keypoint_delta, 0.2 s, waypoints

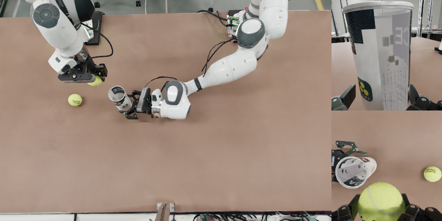R -322 747 414, 0 100 0, -100 0 -3, 68. L -246 939 378, -96 20 19, 20 0 98, 85. Camera 1031, -2 94 34, 100 2 0

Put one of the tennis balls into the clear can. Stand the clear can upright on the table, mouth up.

R500500500460500499540500501 L500498502501498506499499497
